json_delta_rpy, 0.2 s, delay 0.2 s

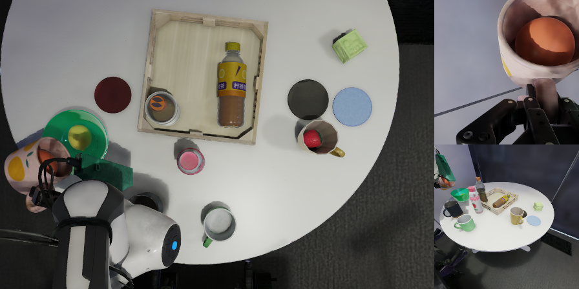R 481 315 194, 20 83 -52, -21 -48 -85, 19. Camera 539 -33 1078, 5 -1 -100, 2 -100 1

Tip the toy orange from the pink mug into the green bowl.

{"arm": {"position": {"x": 4.3, "y": 4.2, "z": -5.3}, "rotation": {"roll": 5.1, "pitch": 3.1, "yaw": -0.8}, "grip": 0.00}}
